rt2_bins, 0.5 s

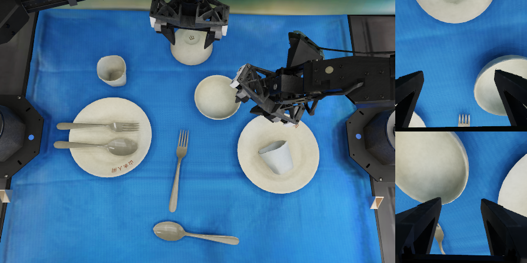R 68 -117 107, 14 27 -95, -48 -82 -31, 36. L 207 15 137, 0 -1 -100, -11 -99 0, 66. Camera -137 6 678, 24 -2 -97, 1 -100 2

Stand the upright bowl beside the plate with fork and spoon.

0 128 128 128 128 128 128 112 128 128 128 128 128 128 1
